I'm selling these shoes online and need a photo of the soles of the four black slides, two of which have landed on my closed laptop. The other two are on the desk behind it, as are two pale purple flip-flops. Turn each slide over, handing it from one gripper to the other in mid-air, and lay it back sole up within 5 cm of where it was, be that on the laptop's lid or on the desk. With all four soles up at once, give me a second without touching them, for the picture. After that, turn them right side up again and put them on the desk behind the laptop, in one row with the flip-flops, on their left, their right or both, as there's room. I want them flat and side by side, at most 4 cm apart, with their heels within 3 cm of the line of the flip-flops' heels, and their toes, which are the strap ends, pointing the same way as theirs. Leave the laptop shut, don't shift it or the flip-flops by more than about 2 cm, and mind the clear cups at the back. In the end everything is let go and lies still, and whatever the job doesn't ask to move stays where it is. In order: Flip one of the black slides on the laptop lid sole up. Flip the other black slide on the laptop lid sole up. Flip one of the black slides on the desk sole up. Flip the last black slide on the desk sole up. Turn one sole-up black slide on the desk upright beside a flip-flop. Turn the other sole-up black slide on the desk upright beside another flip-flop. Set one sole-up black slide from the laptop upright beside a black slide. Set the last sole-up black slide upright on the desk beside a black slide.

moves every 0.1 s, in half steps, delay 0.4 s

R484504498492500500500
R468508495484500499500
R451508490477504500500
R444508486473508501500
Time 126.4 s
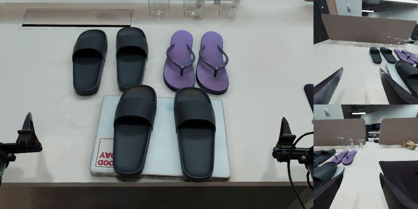C552 R578632344502512599600504497088 L426630345499510600600494501088

R463504490481510501500
R466500488483512501500
R450502486479510502500
R451500488481508503500
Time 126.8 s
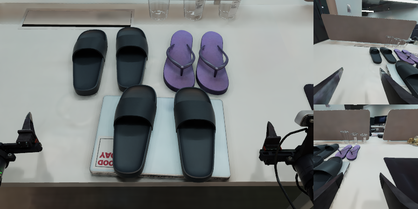C552 R568634342498525597600503501088 L426630345499510600600494501088

R454502487481510503500
R444502486479510502500
R450502486481508503500
R454504487481508503500
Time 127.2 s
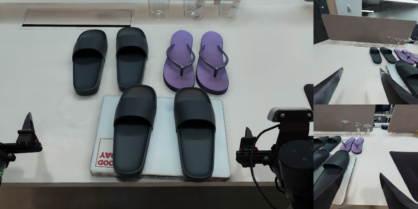C552 R557635340500539592600501500088 L426630345499510600600494501088

R446504487479508500500
R449504488481506501500
R449512488479506500500
R447518489477504500500
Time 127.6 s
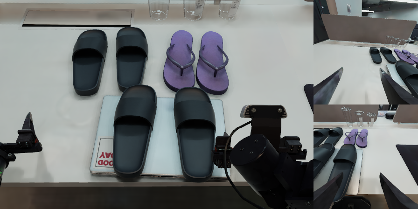C552 R546636337501553585600501498088 L426630345499510600600494501088

R449520490479502500500
R473510494487502501500
R484512498489502501500
R485518502488502499500
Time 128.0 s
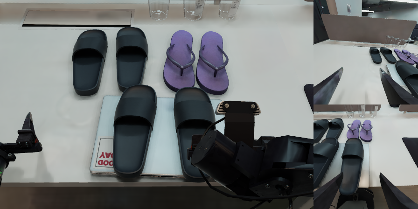C552 R534638336504564577600500495088 L426630345499510600600494501088

R483520501486502498500
R487516503488502499500
R491512502490502499500
R496508501494502500500
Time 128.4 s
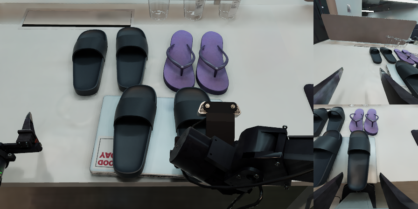C552 R528641334503572570600500495088 L426630345499510600600494501088

R499508502494502500500
R501510504492502500500
R501512504490502499500
R501510504492500498500
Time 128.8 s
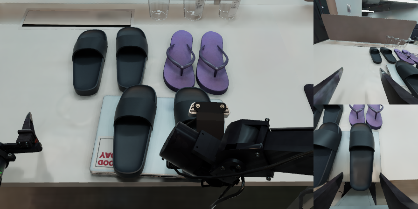C552 R525645335504577563600500494088 L426630345499510600600494501088

R501504502
hold
R501496502
R504496501
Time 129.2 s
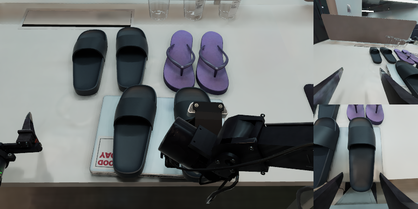C552 R524647335504581559600500493088 L426630345499510600600494501088

R504496501
R504498501
R504498501
R502498501
R501498502
R501498502
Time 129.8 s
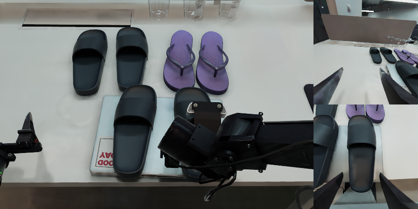C552 R524648335504582558600500493088 L426630345499510600600494501088

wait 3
R500516506
R499536512498498499500
R498550514
R494554513
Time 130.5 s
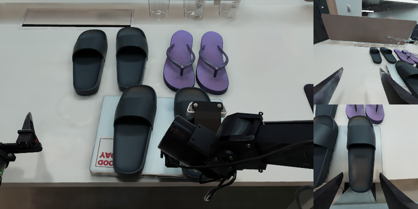C552 R524648335505581558600499493088 L426630345499510600600494501088

R492544508
R492534506
R493522502
R494516500
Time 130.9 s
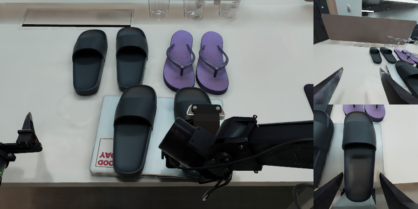C552 R525654338506581558600498493088 L426630345499510600600494501088

R494510498497498503460 L517498499496504493500
R497508497498498501460 L534496497492508485500
R497508495498498501460 L553488496488514476500
R499508496498498501460 L562484495485514471500
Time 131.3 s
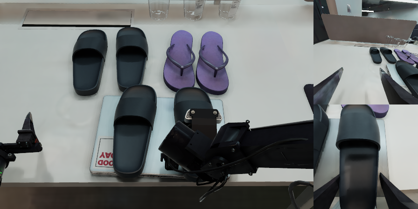C552 R525659340505581558600498493088 L426630345499510600600494501088

R499506496498498501460 L566484494485516467500
R499506496498498501460 L564486495485514467500
R499488496 L566486496485514465500
R499468496 L568482494485514465500
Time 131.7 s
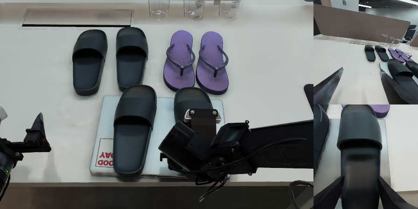C552 R524659340505581558600499494071 L434629345508516598599485494088

R499458498497500510490 L568478496485514465500
R499454504503502518490 L568476496485516465500
R497450510506502531490 L569478497486516463500
R499452512506502539490 L572476495486518463500
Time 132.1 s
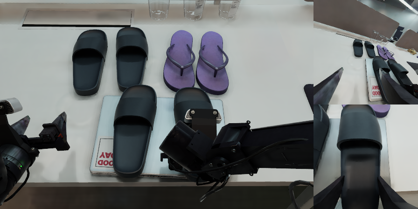C552 R525658339504582557600499494071 L448628343524524594592464486088

R496452513506502543490 L574474494486518463500
R492450514508500546490 L576472495486518463500
R491450516508500546490 L576474495486518463500
R489448518508500546490 L574472494486518461500
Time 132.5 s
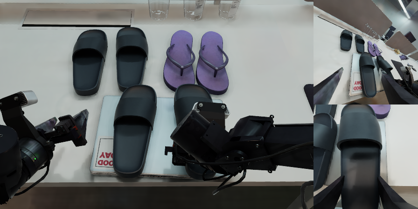C552 R525652338493583555599512495071 L461626342538529588582445483088

R488448520508500546490 L574470494486520461500
R488446520507500548490 L574468494486520461500
R490444520507500548490 L576468495486520461500
R490442520507500550490 L577468493486520461500
